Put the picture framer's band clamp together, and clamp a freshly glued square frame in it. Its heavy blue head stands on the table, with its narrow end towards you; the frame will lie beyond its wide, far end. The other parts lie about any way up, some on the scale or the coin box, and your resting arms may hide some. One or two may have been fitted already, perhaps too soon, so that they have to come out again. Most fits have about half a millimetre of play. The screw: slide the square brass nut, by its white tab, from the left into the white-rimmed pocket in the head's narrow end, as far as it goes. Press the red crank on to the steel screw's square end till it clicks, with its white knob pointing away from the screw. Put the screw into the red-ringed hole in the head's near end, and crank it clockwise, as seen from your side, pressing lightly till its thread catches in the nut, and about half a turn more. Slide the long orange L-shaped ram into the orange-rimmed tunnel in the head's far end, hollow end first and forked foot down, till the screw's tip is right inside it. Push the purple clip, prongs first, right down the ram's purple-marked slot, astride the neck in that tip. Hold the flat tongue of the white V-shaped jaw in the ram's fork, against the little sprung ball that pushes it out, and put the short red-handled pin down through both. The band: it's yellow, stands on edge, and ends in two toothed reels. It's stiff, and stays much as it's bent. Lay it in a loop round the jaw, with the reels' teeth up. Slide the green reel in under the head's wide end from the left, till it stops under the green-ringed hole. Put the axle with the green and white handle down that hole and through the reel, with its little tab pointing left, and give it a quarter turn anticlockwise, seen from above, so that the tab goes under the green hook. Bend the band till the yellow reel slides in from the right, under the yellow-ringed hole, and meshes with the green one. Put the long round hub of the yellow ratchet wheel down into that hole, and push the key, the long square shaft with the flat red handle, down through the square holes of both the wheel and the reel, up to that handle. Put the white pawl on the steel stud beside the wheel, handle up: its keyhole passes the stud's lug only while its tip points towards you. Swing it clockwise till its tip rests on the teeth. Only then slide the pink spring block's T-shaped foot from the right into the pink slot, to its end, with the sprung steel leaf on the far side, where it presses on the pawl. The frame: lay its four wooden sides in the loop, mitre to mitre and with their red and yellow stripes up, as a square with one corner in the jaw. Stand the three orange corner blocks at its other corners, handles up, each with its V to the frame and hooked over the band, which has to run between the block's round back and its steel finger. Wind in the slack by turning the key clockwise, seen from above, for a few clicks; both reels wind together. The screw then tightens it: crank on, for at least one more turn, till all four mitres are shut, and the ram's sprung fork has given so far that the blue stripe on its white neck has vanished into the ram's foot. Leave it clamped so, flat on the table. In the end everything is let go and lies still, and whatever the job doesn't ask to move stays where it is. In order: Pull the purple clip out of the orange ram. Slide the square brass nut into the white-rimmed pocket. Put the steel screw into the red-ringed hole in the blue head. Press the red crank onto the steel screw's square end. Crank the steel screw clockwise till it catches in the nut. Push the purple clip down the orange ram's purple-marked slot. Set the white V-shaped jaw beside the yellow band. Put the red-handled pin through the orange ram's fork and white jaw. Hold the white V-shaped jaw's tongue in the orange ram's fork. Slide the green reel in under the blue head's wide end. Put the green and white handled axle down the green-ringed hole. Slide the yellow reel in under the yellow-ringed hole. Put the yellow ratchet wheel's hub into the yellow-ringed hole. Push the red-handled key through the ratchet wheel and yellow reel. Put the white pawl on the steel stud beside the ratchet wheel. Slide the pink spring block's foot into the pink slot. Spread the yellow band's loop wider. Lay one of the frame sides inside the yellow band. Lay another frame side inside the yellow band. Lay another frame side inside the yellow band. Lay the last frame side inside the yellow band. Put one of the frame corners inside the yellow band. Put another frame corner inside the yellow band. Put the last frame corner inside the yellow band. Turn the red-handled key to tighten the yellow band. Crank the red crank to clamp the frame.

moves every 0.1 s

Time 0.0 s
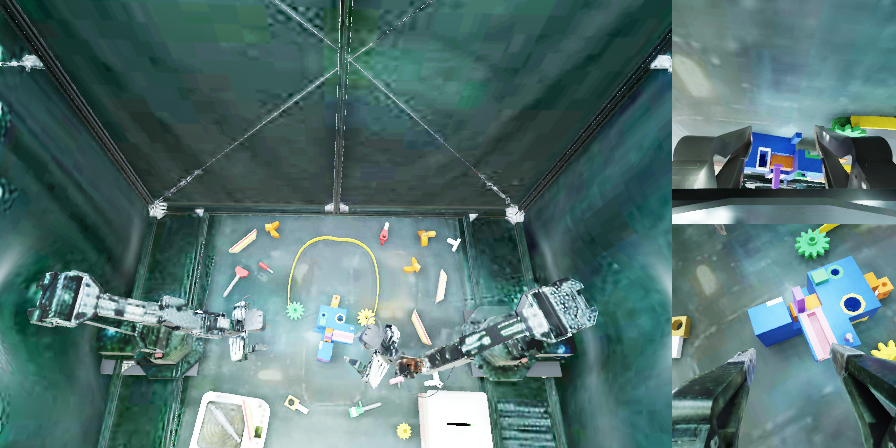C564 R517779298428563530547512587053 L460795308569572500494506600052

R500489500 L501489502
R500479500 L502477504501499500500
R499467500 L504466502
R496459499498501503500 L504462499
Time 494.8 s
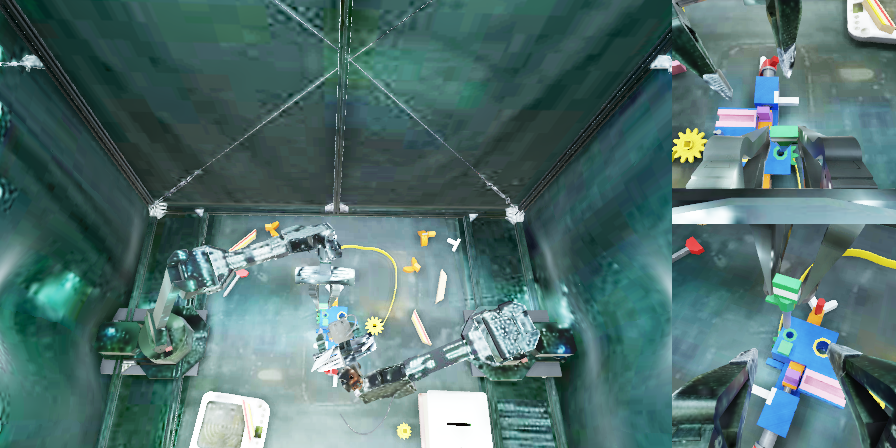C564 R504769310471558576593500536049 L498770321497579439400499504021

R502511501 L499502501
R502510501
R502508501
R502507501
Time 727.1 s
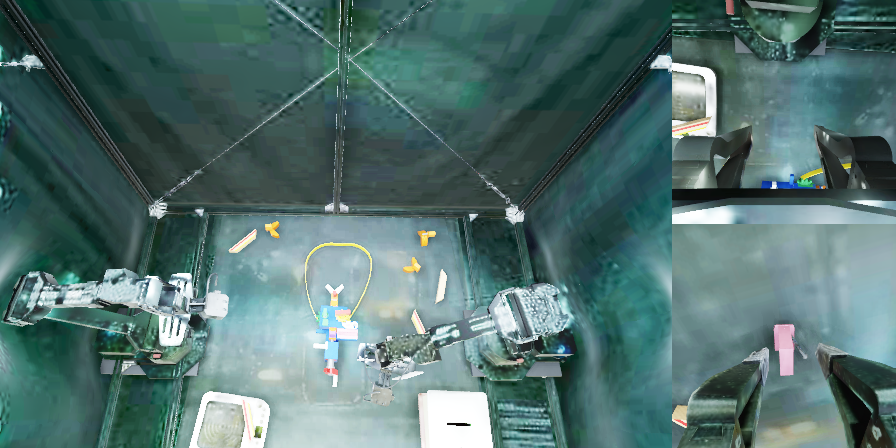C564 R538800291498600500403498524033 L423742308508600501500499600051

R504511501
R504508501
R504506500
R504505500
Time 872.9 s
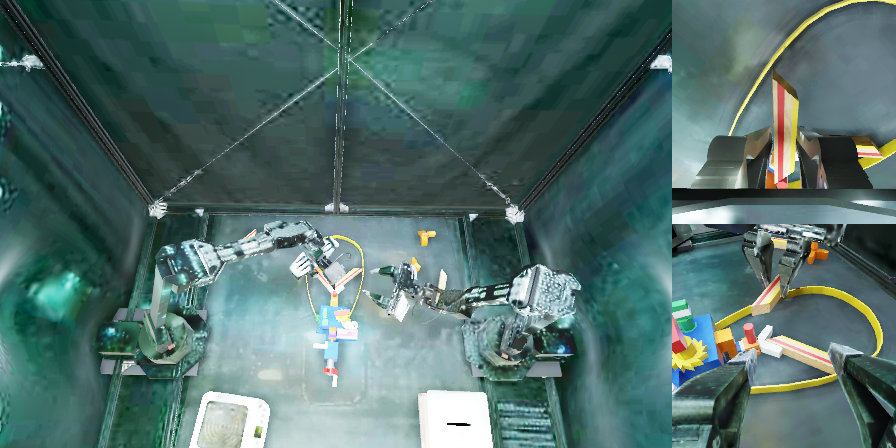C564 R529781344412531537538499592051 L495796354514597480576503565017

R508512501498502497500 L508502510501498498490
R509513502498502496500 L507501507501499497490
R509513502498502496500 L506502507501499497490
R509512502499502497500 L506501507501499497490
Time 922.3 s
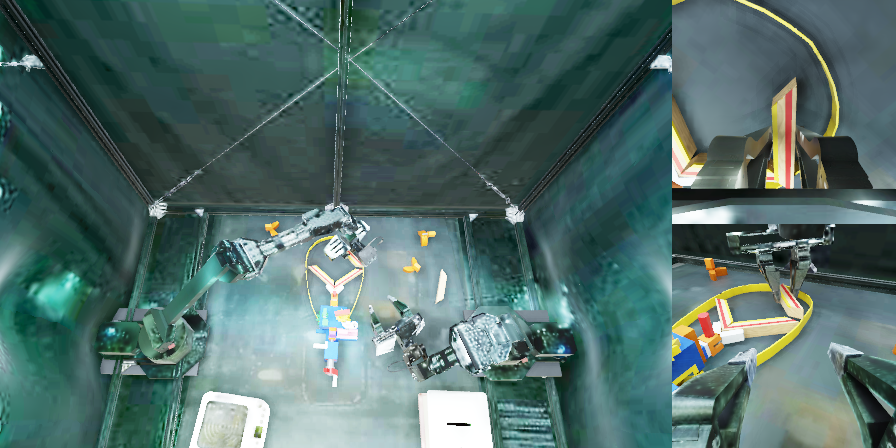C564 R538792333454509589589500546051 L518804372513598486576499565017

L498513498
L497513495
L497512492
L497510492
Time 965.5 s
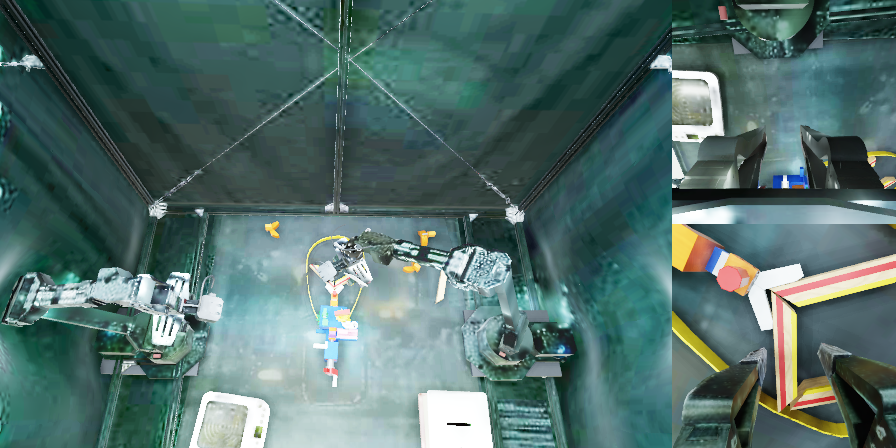C564 R514801355480598490448498585036 L422740308512599500510499600027

R505516498 L504506501501499504500
R504515498 L504506501501499504500
R504513498 L504506501501500504500
R505511497 L504506501501500504500
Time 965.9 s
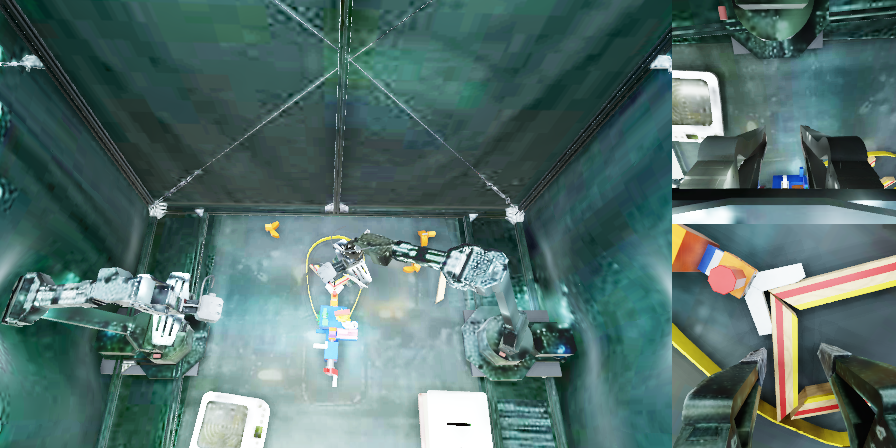C564 R514804355480598490448498586036 L422740308512599500510498600027

R505508497 L504506501501499504500
R505507497 L504506501500499504500
R504507497 L504506501501500504500
R504507497 L504506501501499504500
R504507497 L504506501501499504500
R504507497 L504506501501500504500
R504507497 L504506501501500504500
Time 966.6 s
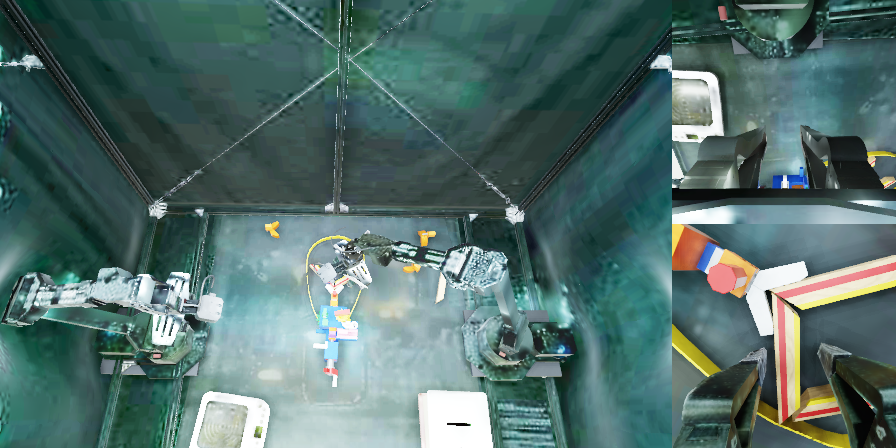C564 R514805355481598490448499586036 L422740308512599500510499600027

R503505498 L504506500500499504500
R503503498 L504506500500499504500
R501501499 L504506501501499504500
L504506501501499504500
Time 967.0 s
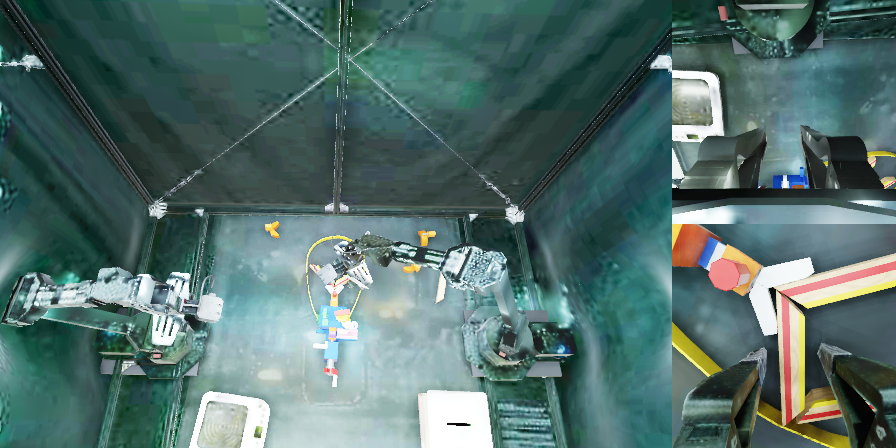C564 R515806355482598489448500586036 L422740308512599500510499600027

L504506501501500504500
R500500500500500500464 L504506501501499504500
R500500500500500500464 L504506501501499504500
R500500500500500500478 L504506501501499504500
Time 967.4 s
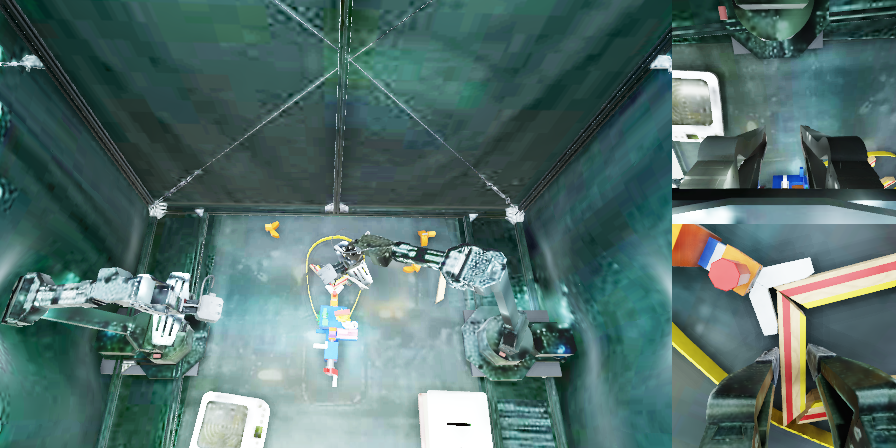C564 R515806355482598489448500586017 L422740308512599500510499600027

R500500500500500500484 L504506501501500504500
R500500500500500500484 L504506501501500504500
R500500500500500500484 L504506500500499504500
L504506500500499504500
L504506501501499504500
L504506501501499504500
L504506501501500504500
L504506501501499504500
L504506501501499504500
L504506501501500504500
L504506501501500504500
L504506501501500504500
L504506500500499504500
L504506500500499504500
L504506501501499504500
L504506501501499504500
L504506501501500504500
R499500500500495500490 L504506501501500504500
R498500500500489500490 L504506501501499504500
R497501501500486499490 L504506501501499504500
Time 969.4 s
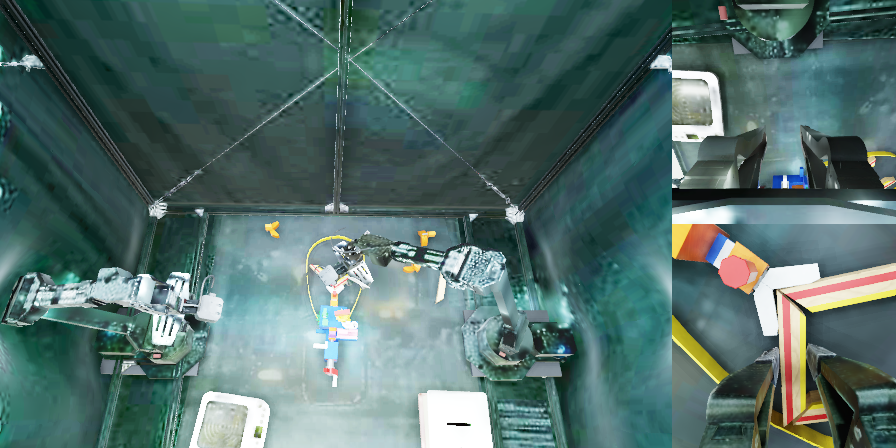C564 R515806355482598489443499582017 L422740308512599500510499600027

R496500502500486499490 L504506501501500504500
R498500501500491499490 L504506501501500504500
R499500501500496500490 L504506501501500504500
L504506500500499504500
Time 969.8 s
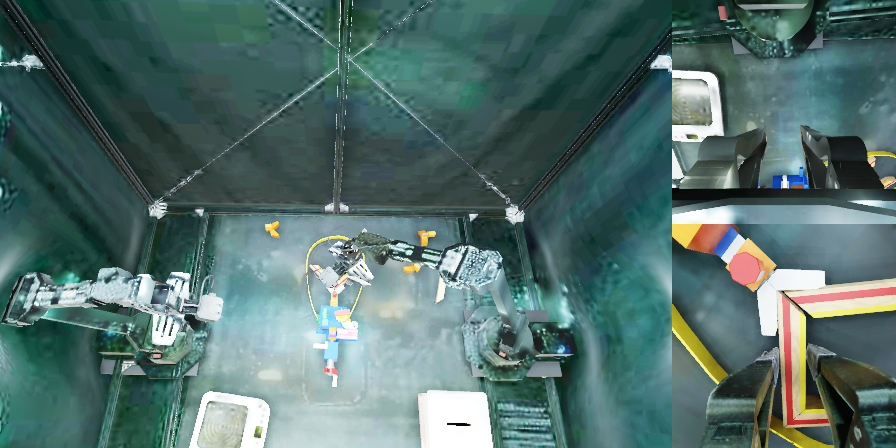C564 R514806355484598487434499575017 L422740308512599500510499600027

L504506500500499504500
L504506501501499504500
L504506501501499504500
L504506501501500504500
L504506501501500504500
L504506501501499504500
L504506501501499504500
L504506501501500504500
L504506501501500504500
L504506501501500504500
R500500500500500500514 L504506500500499504500
R500500500500500500510 L504506500500499504500
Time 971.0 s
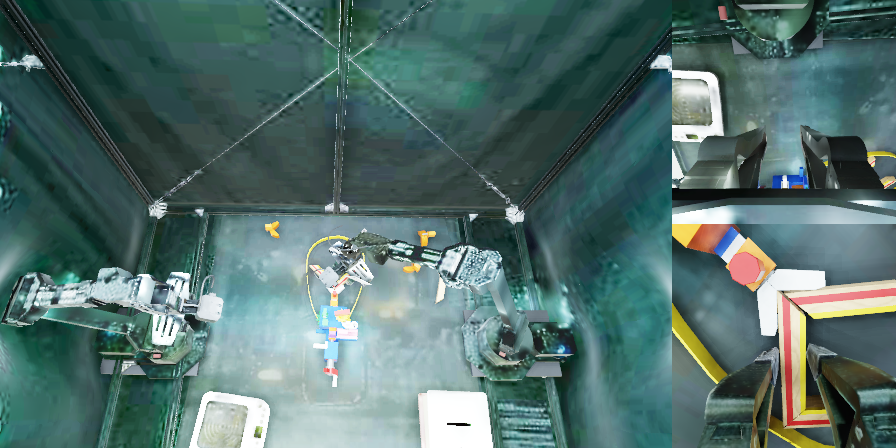C564 R514807355484598486434500575023 L422740308512599500510499600027

R500500500500500500508 L504506501501499504500
L504506501501499504500
L504506501501500504500
L504506501501500504500
L504506501501499504500
L504506501501499504500
L504506501501500504500
L504506501501500504500
L504506501501500504500
L504506500500499504500
L504506500500499504500
L504506501501499504500
L504506501501499504500
L504506501501500504500
L504506501501500504500
L504506501501499504500
L504506501501499504500
R500488500 L504506501501500504500
R500477500 L504506501501500504500
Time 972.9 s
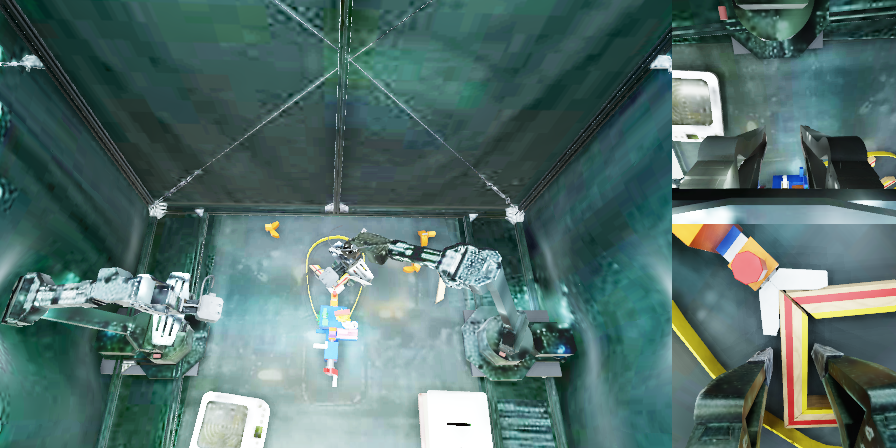C564 R514806355485598486433500574027 L422740308512599500510499600027

R505467500502499500500 L504506501501500504500
R511463500503498500500 L504506500500499504500
R523468499505496498509 L504506500500499504500
R535477496506495497509 L504506501501499504500
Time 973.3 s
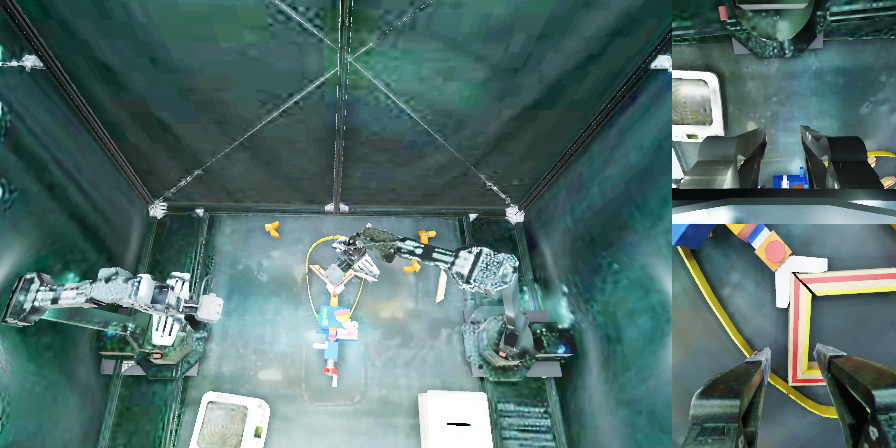C564 R517796355486598489431498572030 L422740308512599500510499600027

R539482496507494496506 L504506501501499504500
R541487496507493496505 L504506501501500504500
R542490495507492496500 L504506501501500504500
R544492495507492496500 L504506501501499504500
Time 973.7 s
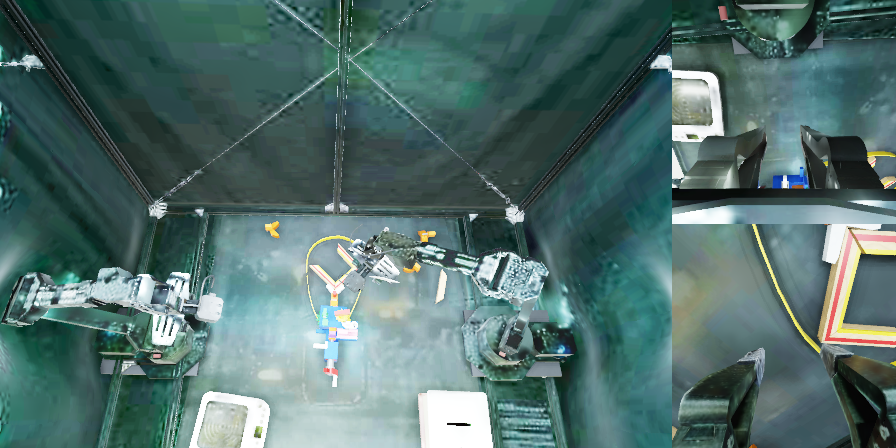C564 R530790353491599496425495565039 L422740308512599500510499600027

R544494494507492495500 L504506501501499504500
R545496493507492495500 L504506501501500504500
R545498493506492495500 L504506501501500504500
R545500493506492495507 L504506501501500504500
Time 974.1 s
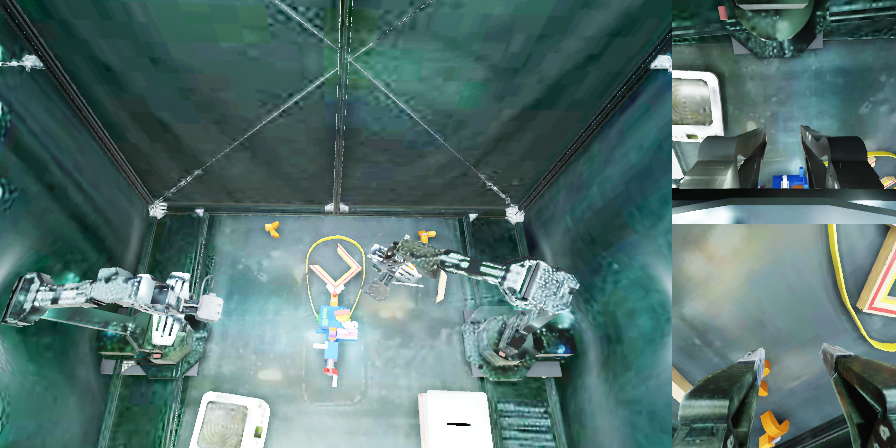C564 R546787350495600505417493556041 L422740308512599500510499600027

R545503492506492495507 L504506500500499504500
R545504492506491494500 L504506500500499504500
R545505491506491494500 L504506501501499504500
R546507491505491494500 L504506501501499504500
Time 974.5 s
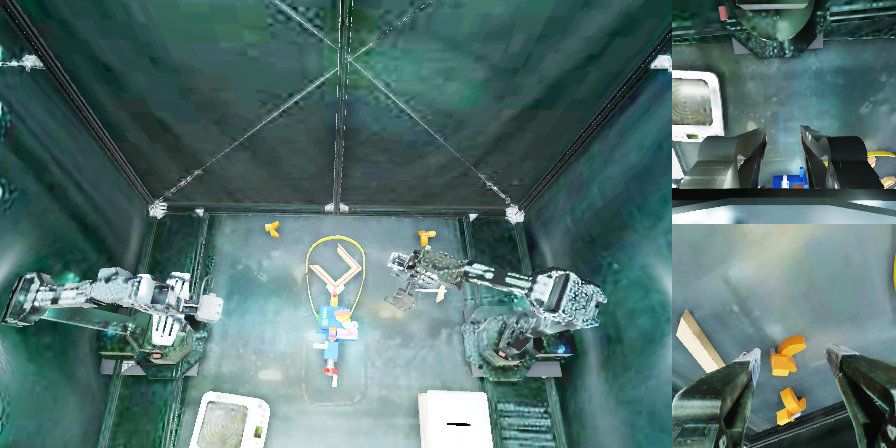C564 R559786348499599512412493547046 L422740308512599500510499600027

R545509490505491494500 L504506501501500504500
R544511490505491494500 L504506501501500504500
R542512491504491493500 L504506501501499504500
R537512491503492494500 L504506501501499504500
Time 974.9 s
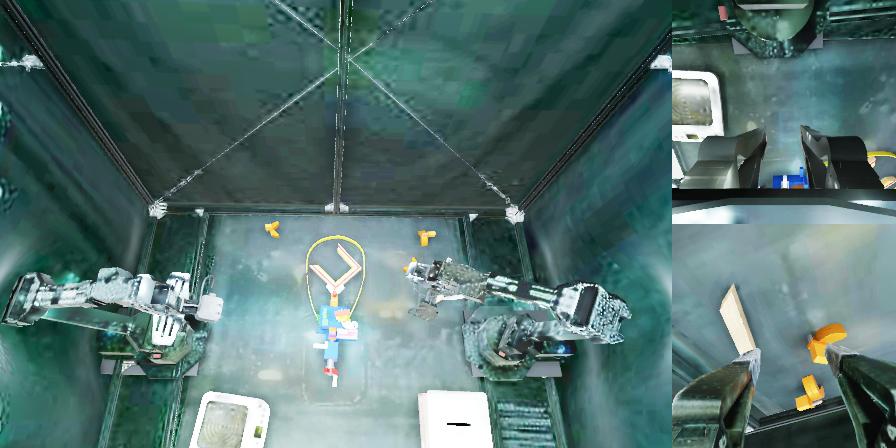C564 R573787345501598520407494537046 L422740308512599500510499600027

R531511493502494494500 L504506501501500504500
R521510495501496495500 L504506501501500504500
R518510496500497495500 L504506501501500504500
R518510495500497496500 L504506500500499504500
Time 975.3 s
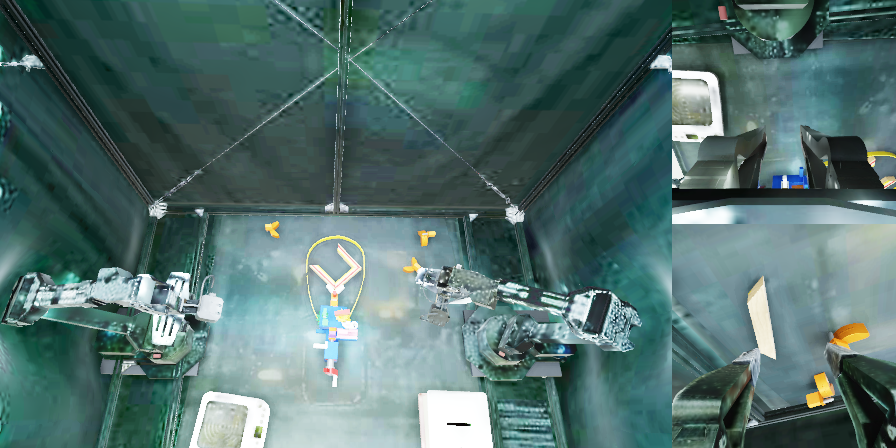C564 R580788343503597523405496531046 L422740308512599500510499600027

R518510495500497496500 L504506500500499504500
R516509496500497496500 L504506501501499504500
R514509496500498495500 L504506501501499504500
R514509496500498495500 L504506501501500504500
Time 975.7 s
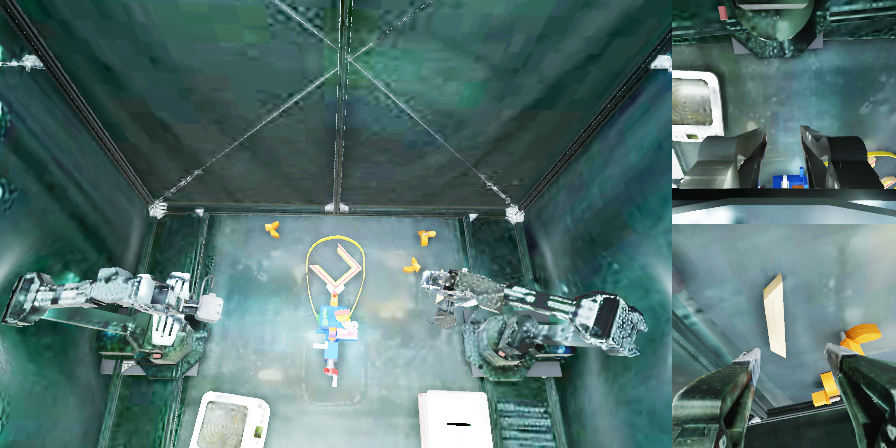C564 R584789343503597525404496528046 L422740308512599500510499600027

R514509495500498496500 L504506501501500504500
R513509495499498496500 L504506501501499504500
R510509496499499496500 L504506501501499504500
R508508497499499496500 L504506501501500504500
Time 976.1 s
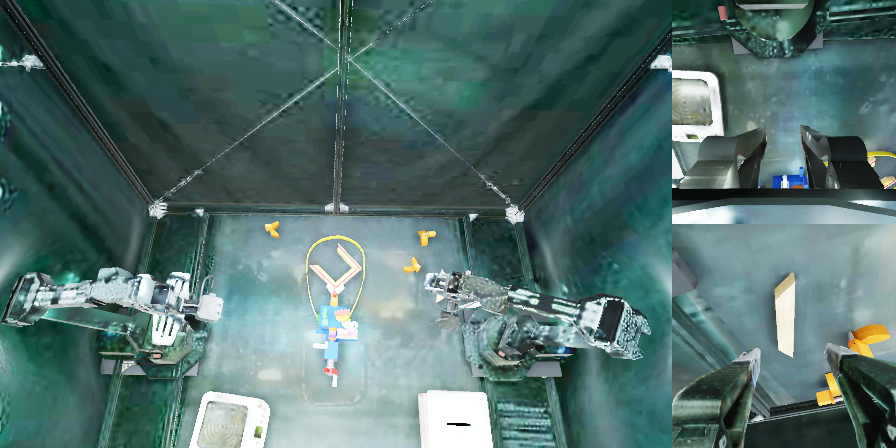C564 R586790342504596526404497526046 L422740308512599500510499600027

R506508497499499496500 L504506501501500504500
R506508497498500496500 L504506501501500504500
R506508497498500497500 L504506500500499504500
R506508497498500497500 L504506500500499504500
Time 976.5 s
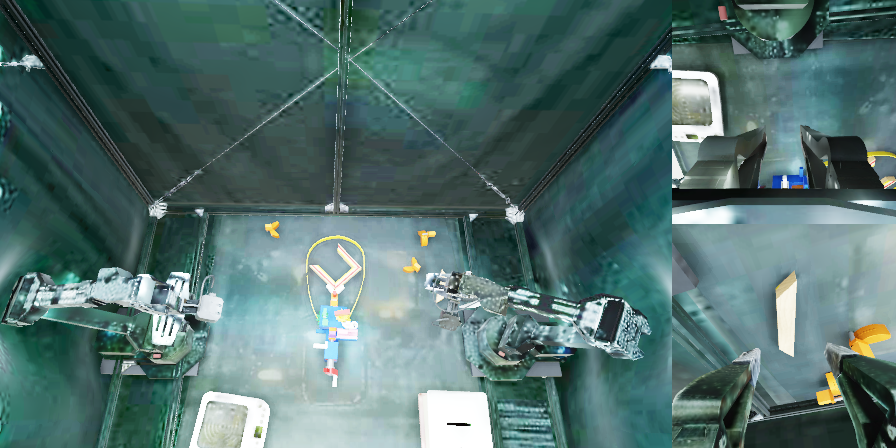C564 R586790342504596527403497526046 L422740308512599500510499600027

R505507497498500497500 L504506501501499504500
R506508497498500496500 L504506501501499504500
R506508497498500496500 L504506501501500504500
R505508497498500496500 L504506501501500504500
R505508497498500496500 L504506501501499504500
R505507497498500497500 L504506501501499504500
R506507497498500497500 L504506501501500504500
R506508497498500496500 L504506501501500504500
R506508497498500496500 L504506501501500504500
R506508497498500496500 L504506500500499504500
R506508497498500496500 L504506500500499504500
R506508497498500496500 L504506501501499504500
R506508497498500496500 L504506501501499504500
R506508497498500496500 L504506501501500504500
R505506498 L504506501501500504500
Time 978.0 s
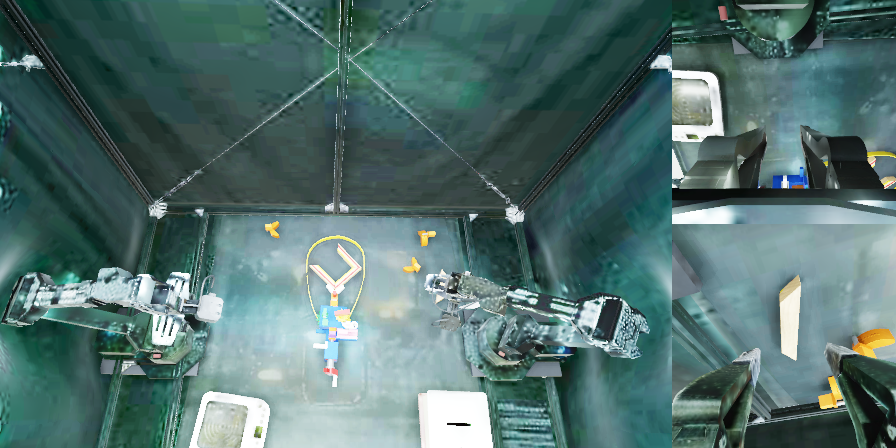C564 R587791342505597526403498526046 L422740308512599500510499600027

R503503499 L504506501501499504500
R502502499 L504506501501499504500
L504506501501500504500
L504506501501500504500
L504506501501500504500
L504506500500499504500
L504506500500499504500
L504506501501499504500
L504506501501499504500
L504506501501500504500
R499506501 L504506501501500504500
R498512501 L504506501501499504500
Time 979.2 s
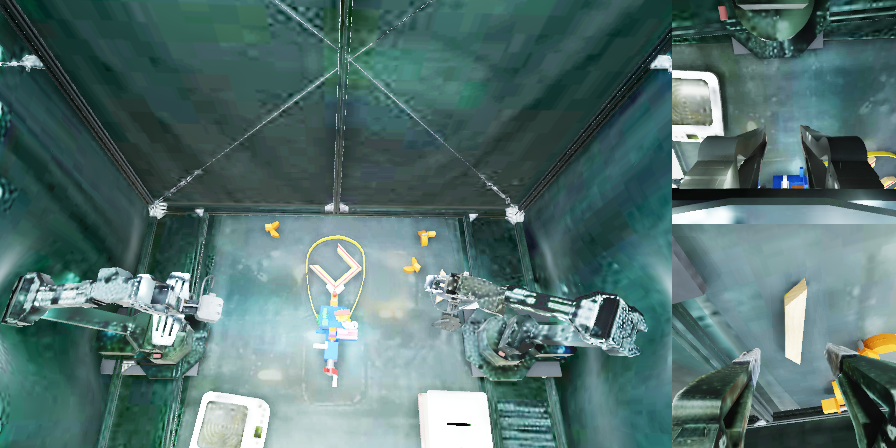C564 R587793342507597525403500525046 L422740308512599500510499600027

R499517501 L504506501501499504500
R498518501 L504506501501500504500
R498518501501500501494 L504506501501500504500
R498518501500500501494 L504506501501500504500
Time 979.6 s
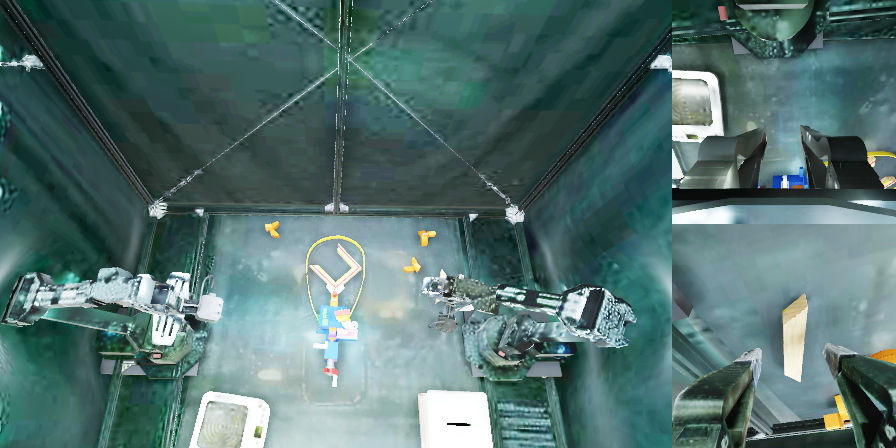C564 R587799342507597525403500526042 L422740308512599500510499600027

R499516501 L504506500500499504500
R499514501 L504506500500499504500
R500512501 L504506501501499504500
R500507500 L504506501501499504500
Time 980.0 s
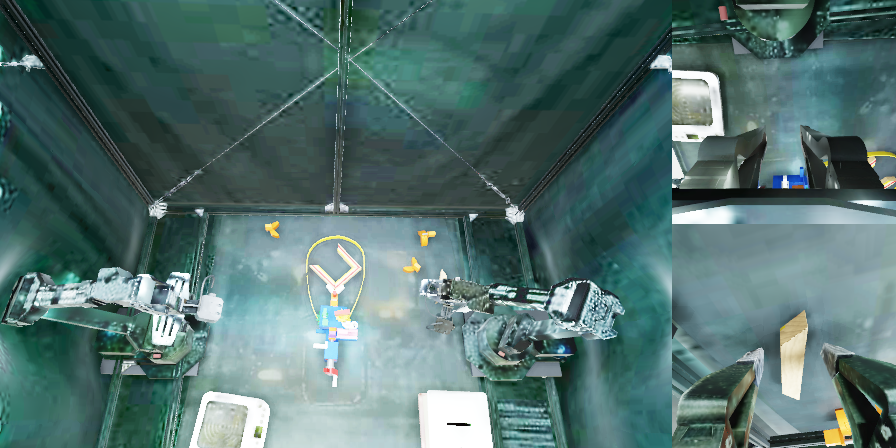C564 R586804342506597525403500525041 L422740308512599500510499600027

R500506500 L504506501501500504500
R500507500 L504506501501500504500
R501508500 L504506501501499504500
R501508500 L504506501501499504500
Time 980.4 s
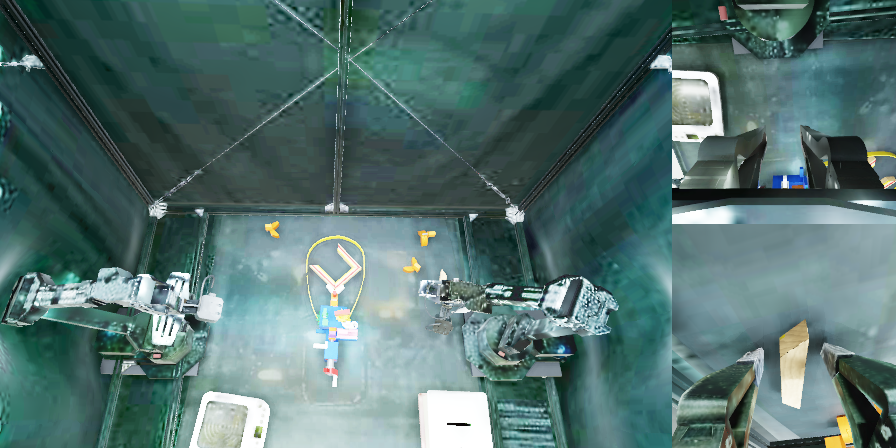C564 R586806343506597525403500525041 L422740308512599500510499600027

R501506499 L504506501501500504500
R501503499 L504506501501500504500
L504506501501500504500
L504506500500499504500
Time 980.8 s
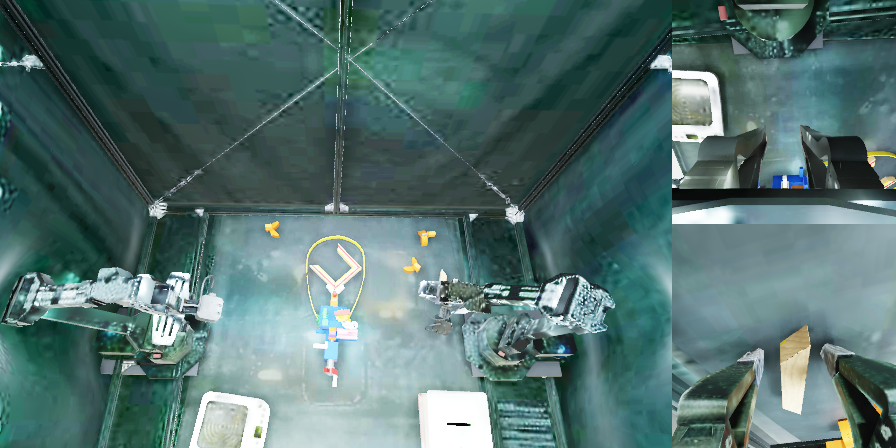C564 R586807343506597525403500526041 L422740308512599500510499600027

L504506500500499504500
L504506501501499504500
L504506501501499504500
L504506501501500504500
L504506501501500504500
L504506501501499504500
L504506501501499504500
L504506501501500504500
L504506501501500504500
L504506501501500504500
R501501500500500500460 L504506500500499504500
R501501500500500500460 L504506500500499504500
R500500500500501500474 L504506501501499504500
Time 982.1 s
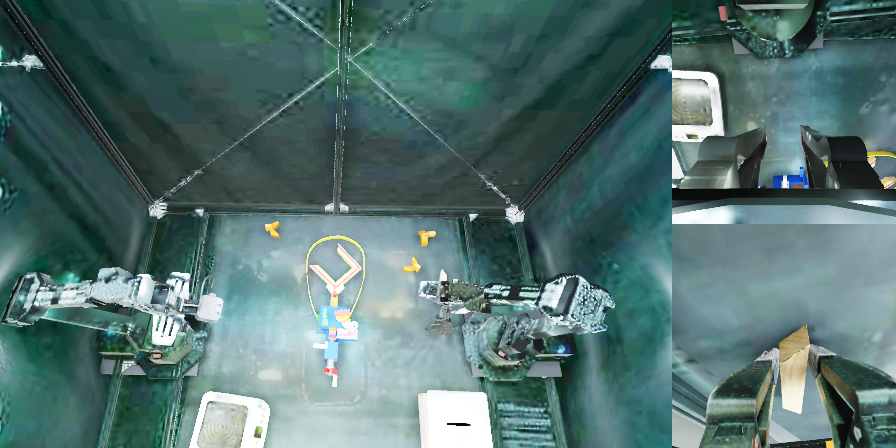C564 R587807343507597525403500525017 L422740308512599500510499600027

R500500499500501500483 L504506501501499504500
R499500499500500500484 L504506501501500504500
R500500499500500500484 L504506501501500504500
L504506501501499504500
L504506501501499504500
L504506501501500504500
L504506501501500504500
L504506501501500504500
L504506500500499504500
L504506500500499504500
L504506501501499504500
L504506501501499504500
L504506501501500504500
L504506501501500504500
L504506501501499504500
L504506501501499504500
R499489500 L504506501501500504500
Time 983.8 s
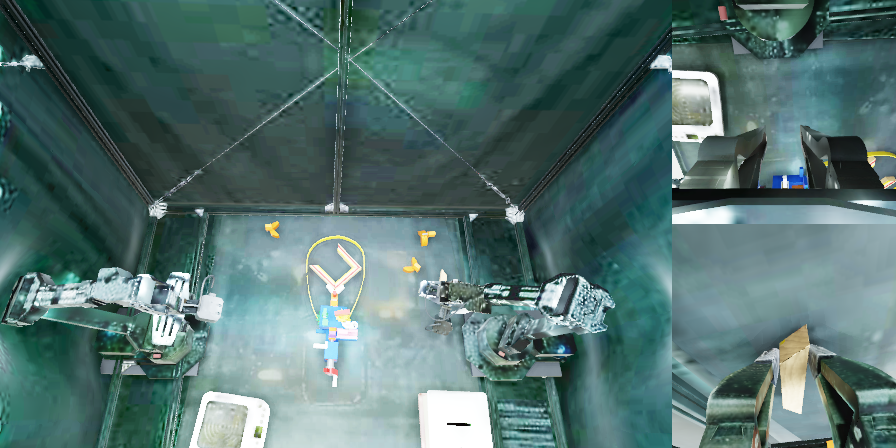C564 R587807342507597525403500526017 L422740308512599500510499600027

R499477500 L504506501501500504500
R490470506502502504490 L518511504501497501500
R478469512504505509490 L532515508502495497500
R478476513504505509490 L531516509503495498500
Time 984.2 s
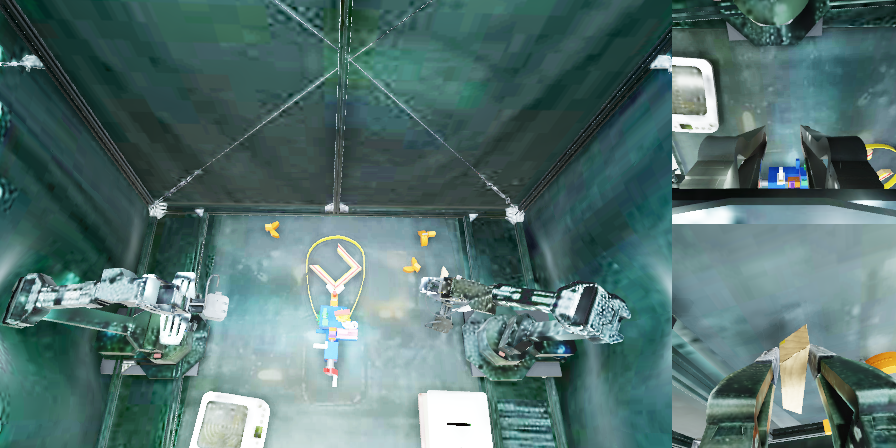C564 R585800343504597526404497529017 L427742309517599501507497600027

R478480513505505510490 L533517511503495497504
R475480514505507512490 L537518513504495495500
R472479516506508513490 L542519516504494494500
R478483513505505510490 L530515512503495497500
